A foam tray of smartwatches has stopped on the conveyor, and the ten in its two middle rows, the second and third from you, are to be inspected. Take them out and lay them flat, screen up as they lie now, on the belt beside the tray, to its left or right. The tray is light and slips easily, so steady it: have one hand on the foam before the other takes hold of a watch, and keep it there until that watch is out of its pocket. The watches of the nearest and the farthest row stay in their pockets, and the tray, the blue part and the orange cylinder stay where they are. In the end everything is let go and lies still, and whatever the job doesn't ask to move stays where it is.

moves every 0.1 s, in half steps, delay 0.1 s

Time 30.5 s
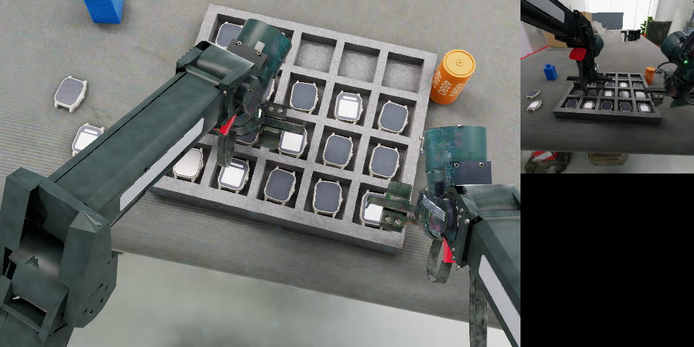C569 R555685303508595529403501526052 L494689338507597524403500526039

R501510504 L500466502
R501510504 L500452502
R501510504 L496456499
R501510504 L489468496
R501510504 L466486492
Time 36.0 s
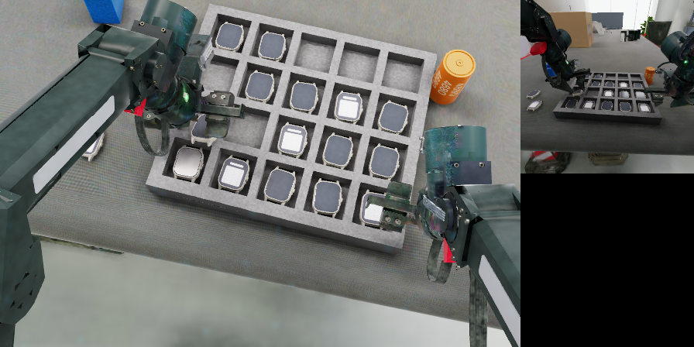C569 R555685304508595529403501526052 L480685337528595516406523525052

R501510504 L504504501
R501510504
R501510504
R501510504
R501510504
R501510504
R501510504
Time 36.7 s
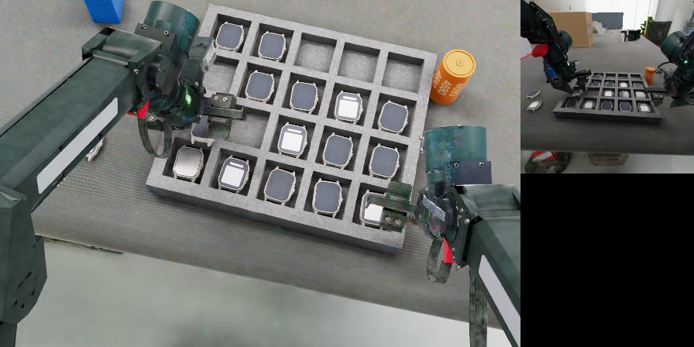C569 R555685304508595529403501526052 L481686337528595516406523525052

R501510504
R501510504
R501510504 L500502498500500500478
R501510504 L500500498500500500478
R501510504 L500500498500500500487
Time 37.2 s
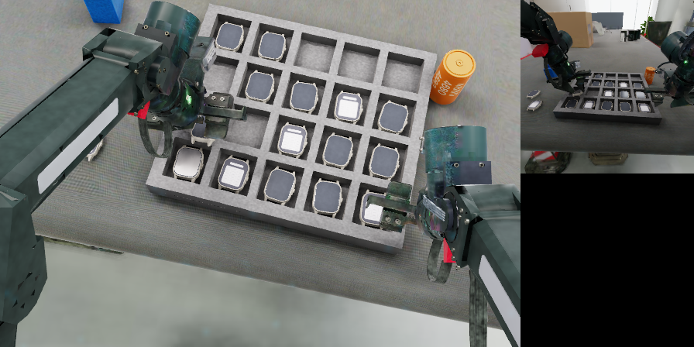C569 R555685304508595529403501526052 L480686337527595516406523525038

R501510504 L500498500500500500492
R501510504 L500498500500500500492
R501510504 L500500500500500500492
R501510504 L500494500
R501510504 L500488500
R501510504 L500474500
R501510504 L500464500
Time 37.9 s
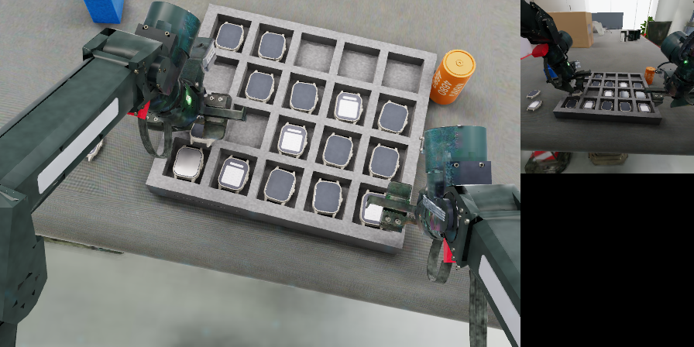C569 R555685304508595529403501526052 L480685336527595515406523525038

R501510504 L500464502
R501510504 L500474500
R501510504 L500486498
R501510504 L500492500
R501510504 L500492502
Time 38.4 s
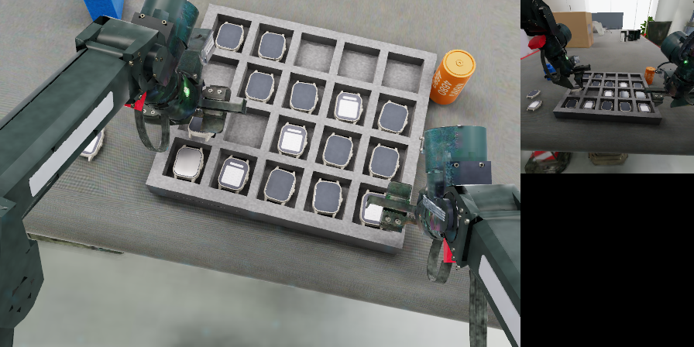C569 R555685304508595529403501526052 L480681336527595516406523525038

R501510504 L500494502
R501510504 L500496502
R501510504 L500496502
R501510504 L500496502
R501510504
R501510504
R501510504 L487498498502498502490
R501510504 L477498496505498503490
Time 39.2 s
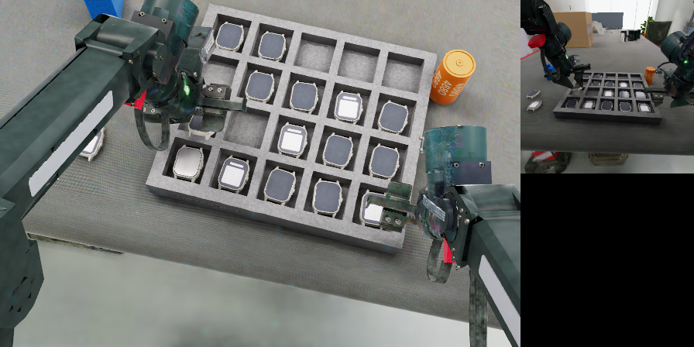C569 R555685304508595529403501526052 L480680336527595516406522525038

R501510504 L450498493513498506490
R501510504 L430500493520498509490
R501510504 L441498499518498509490
R501510504 L443498502520500509490
R501510504 L438500495520500509490
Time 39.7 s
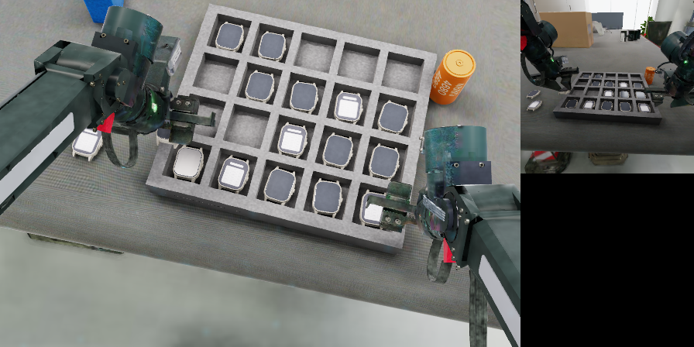C569 R555685304508595529403501526052 L468680333521594526404515525038

R501510504 L424500494523500512490
R501510504 L448496503518500509490
R501510504 L454510502516500507490
R501510504 L446524496518500507490
R501510504 L455522496513500506490
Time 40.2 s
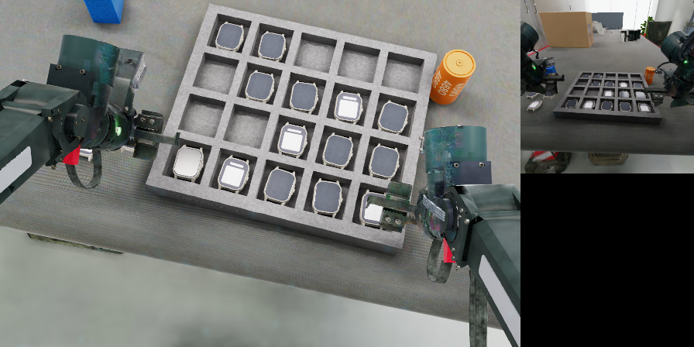C569 R555685304508595529403501526052 L454682330515592537403505525038

R501510504 L473534507511500504490
R501510504 L489552508509502502490
R501510504 L491550504
R501510504 L494540501
R501510504 L497528507
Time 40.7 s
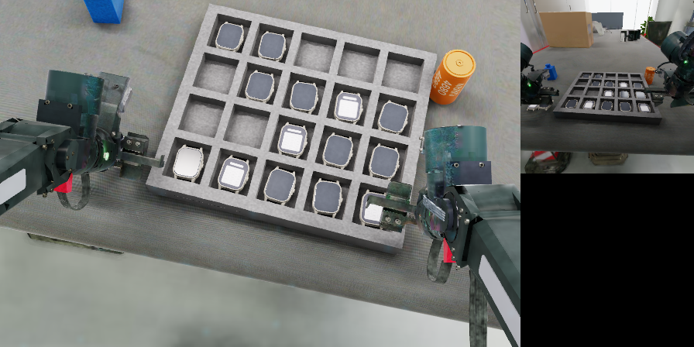C569 R555685304508595529403501526052 L450691330512590541403502525038

R501510504 L499524504
R501510504 L498518500
R501510504 L498508502502500500514
R501510504 L498506502502500500513
R501510504 L498496500502500500510
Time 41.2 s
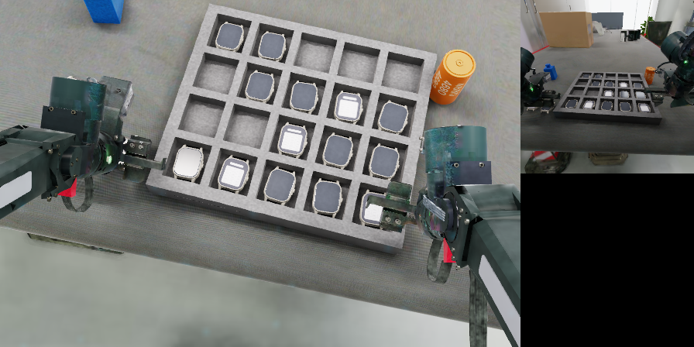C569 R555685304508595529403501526052 L450693331512590542403502525049

R501510504 L498486500
R501510504 L498460498
R501510504 L498436500
R501510504 L511436506
R501510504 L524450510
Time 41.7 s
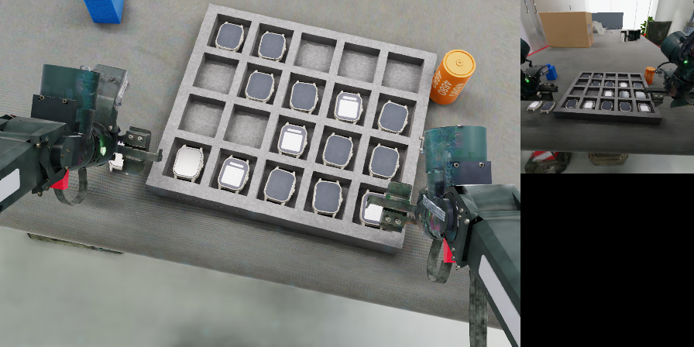C569 R555685304508595529403501526052 L450683332512589544403501525050

R501510504 L547478514496502501489
R501510504 L561494523496500501489
R501510504 L552506519496500501493
R501510504 L550510519
R501510504 L554508527
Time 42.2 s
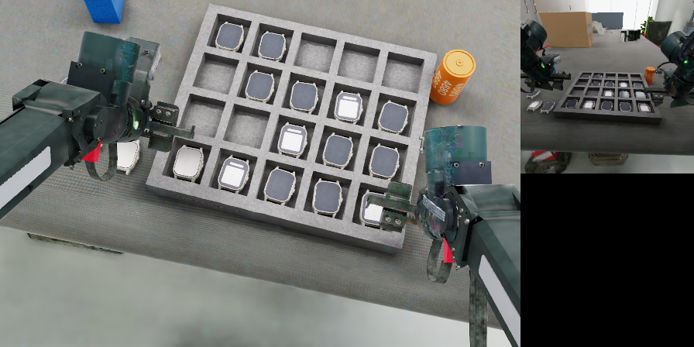C569 R555685304508595529403501526051 L462679337513590542404501526040

R501510504 L567508531
R501510504 L570508528
R501510504 L566508529496498501500
R501510504 L564510529494496501500
R501510504 L564512527494498501500
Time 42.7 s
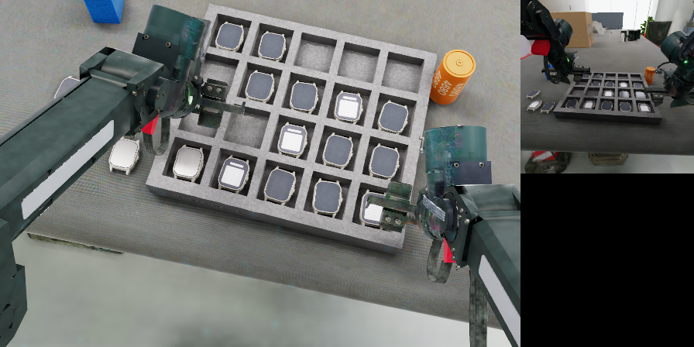C569 R555685304508595529403501526051 L480679346513590542404502526040

R501510504 L564512527
R501510504 L559512524
R501510504 L535512514
R501510504 L526518509496498503500
R501510504 L525518514
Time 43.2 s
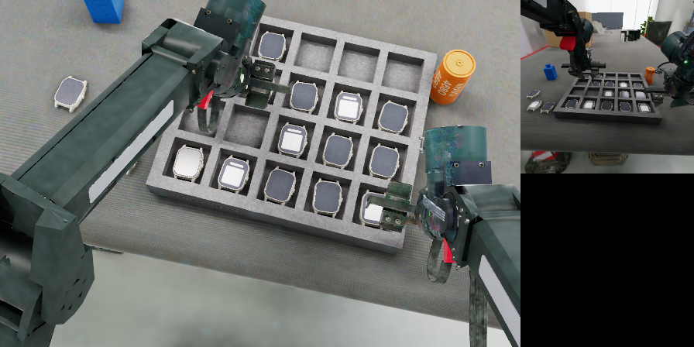C569 R555685304508595529403501526051 L492679352513590541404502526040

R501510504 L528518511
R501510504 L525518506
R501510504 L515516503
R501510504 L507520503
R501510504 L505524503
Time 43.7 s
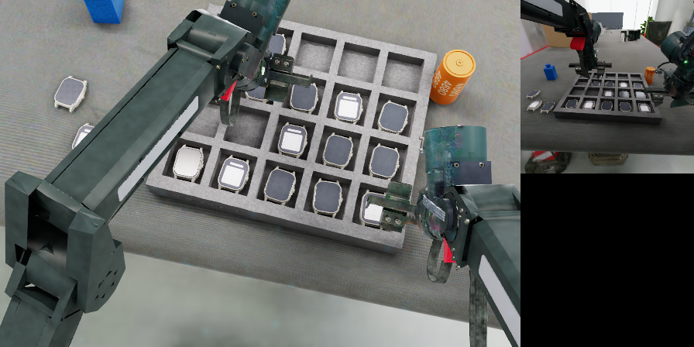C569 R555685304508595529403501526051 L498680354513590541404502526040

R501510504 L507526503
R501510504 L507526503
R501510504 L504520501
R501510504 L500520500
R501510504 L498520498
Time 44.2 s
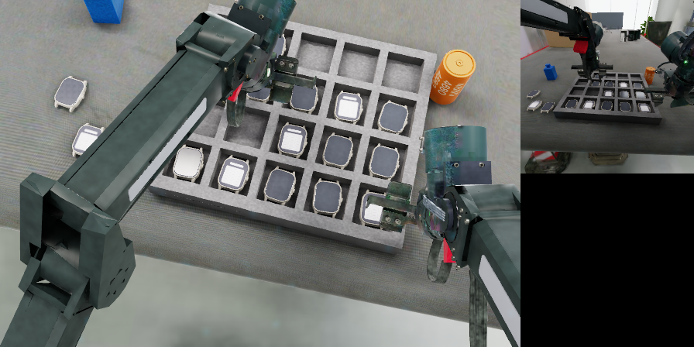C569 R555685304508595529403501526051 L499683355513590541404502526040

R501510504 L498520500
R501510504 L498514500
R501510504 L498510502
R501510504 L498510502
R501510504 L498508502
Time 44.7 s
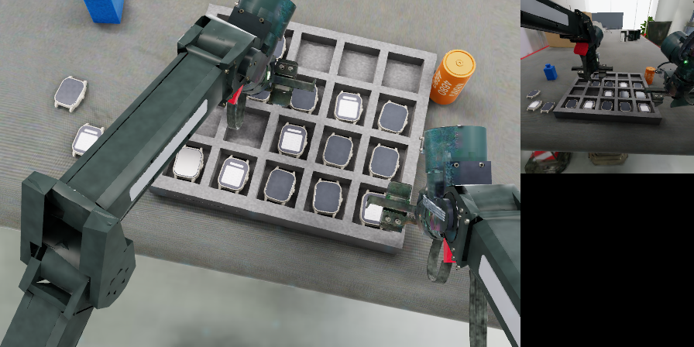C569 R555685304508595529403501526051 L499684355513591540403502526040

R501510504 L498508502
R501510504 L498508502
R501510504 L500506500
R501510504
R501510504
R501510504
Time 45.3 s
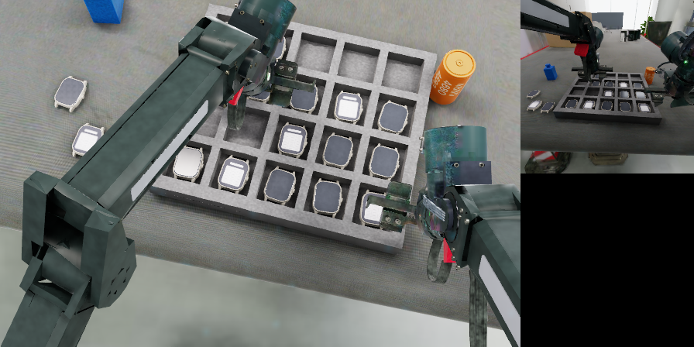C569 R555685304508595529403501526051 L499685355512591540403501526040

R501510504
R501510504 L500506500
R501510504 L500510500
R501510504 L500514498
R501510504 L500516498
R501510504 L500512500
R501510504 L500508502
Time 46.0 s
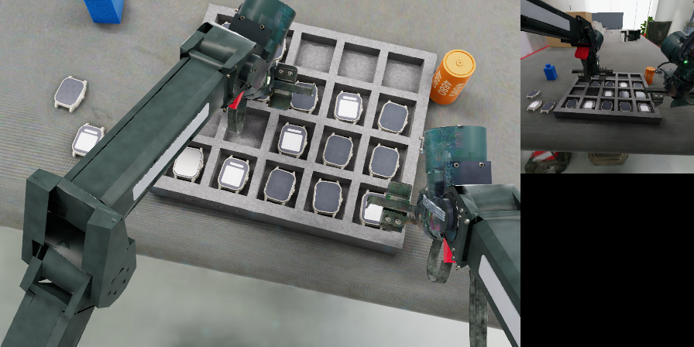C569 R555685304508595529403501526051 L499688355512591540403501526040

R501510504 L500512500
R501510504 L500510498
R501510504 L500506498
R501510504
R501510504
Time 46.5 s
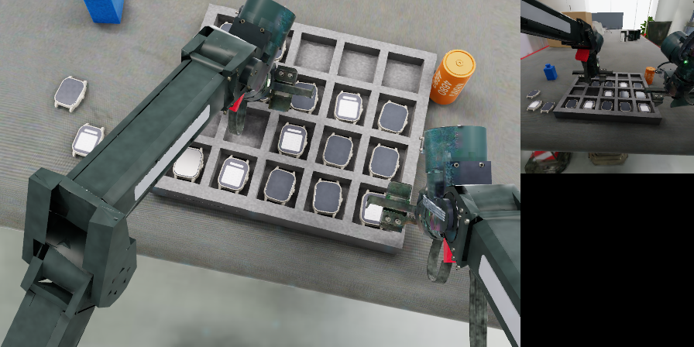C569 R555685304508595529403501526051 L499689355512591541403501526040

R501510504
R501510504
R501510504
R501510504
R501510504 L500500500498500500490
R501510504 L500500500498500500490
R501510504 L500502498498500500492
R501510504 L500502498498500500492
R501510504 L500500498500500500492
R501510504 L500492498
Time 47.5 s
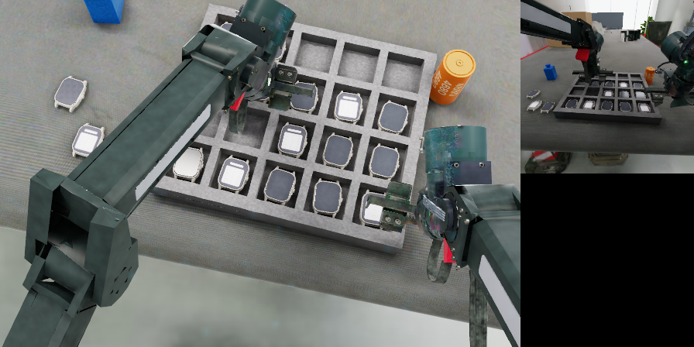C569 R555685304508595529403501526051 L499689355512591540403501526038

R501510504 L500484498
R501510504 L500464498
R501510504 L500446500
R501510504 L496450503
R501510504 L490464500
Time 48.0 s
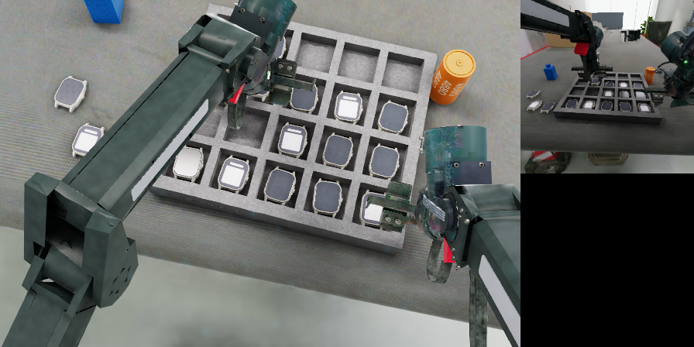C569 R555685304508595529403501526051 L499683354512591540403501526038

R501510504 L464478501
R501510504 L441484501
R501510504 L426486507
R501510504 L425482514506500499490
R501510504 L433484510506502499490
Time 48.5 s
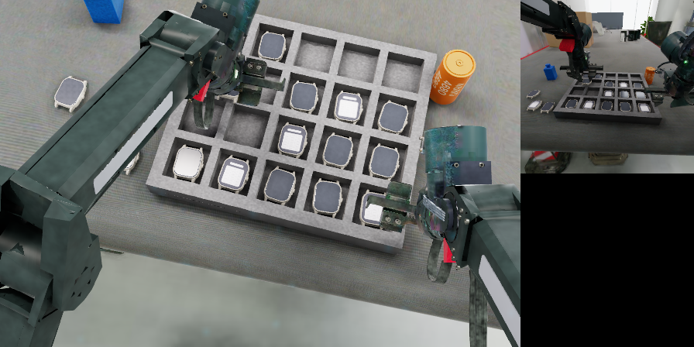C569 R555685304508595529403501526051 L485682353510592538403501524038

R501510504 L432486506506502497490
R501510504 L430486505506504497490
R501510504 L428484509508502499490
R501510504 L428484509508502499490
R501510504 L428484507506504499490
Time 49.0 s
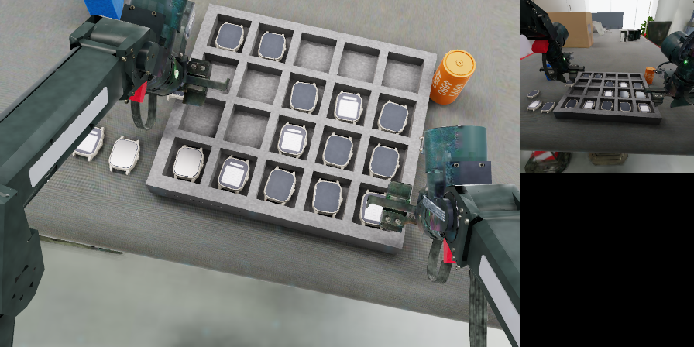C569 R555685304508595529403501526051 L467682352510592538403501523038

R501510504 L428486507506504499490
R501510504 L426486505506504499490
R501510504 L428486505506504499490
R501510504 L432486506506504497490
R501510504 L438500505506502499490
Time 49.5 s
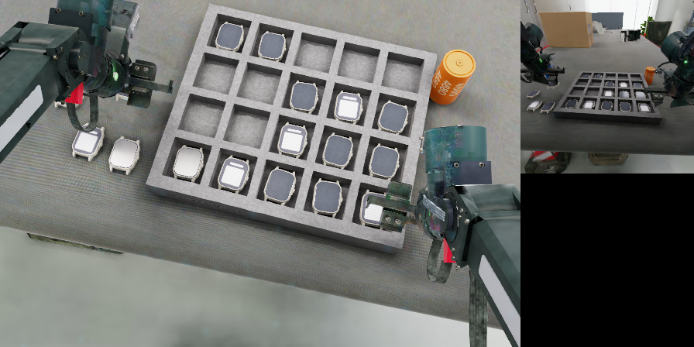C569 R555685304508595529403501526051 L449681352511592539403501524038

R501510504 L442514505506504499490
R501510504 L462538505
R501510504 L479550508506504499490
R501510504 L498546509
R501510504 L503532508
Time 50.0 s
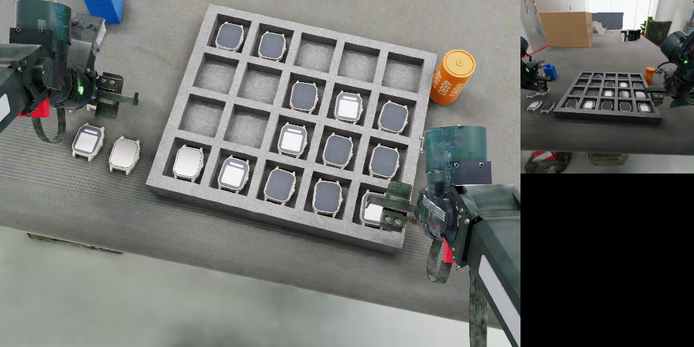C569 R555685304508595529403501526051 L440692350511592539403501524038

R501510504 L502510512
R501510504 L502502510
R501510504 L501500508504502497514
R501510504 L501500506502502498514
R501510504 L501488506502502500510
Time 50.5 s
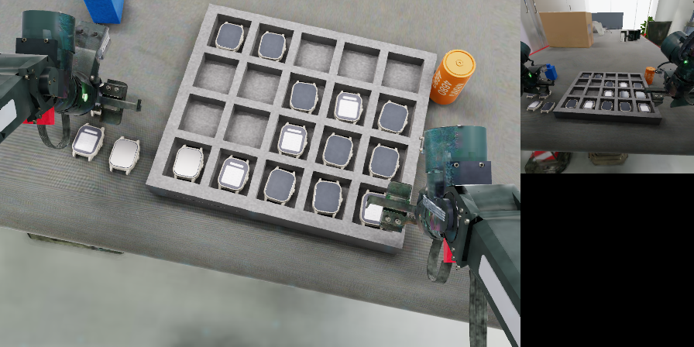C569 R555685304508595529403501526051 L440694351511591540403502524049

R501510504 L503472506
R501510504 L503446506
R501510504 L503424506
R501510504 L522430500
R501510504 L539450493500500500500
